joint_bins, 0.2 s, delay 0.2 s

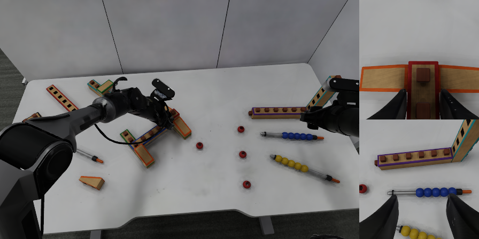R joints -10 67 -45 1 33 -3, 307 -359 208, 64 -9 -77, -15 -99 -1, 46. L joints -24 120 -80 -28 28 47, 421 37 71, 32 -42 -85, -79 -61 0, 30. Camera -3 8 704, 54 -2 -84, -5 -100 -1

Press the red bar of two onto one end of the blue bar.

128 128 128 128 128 128 118 128 128 130 126 126 131 0
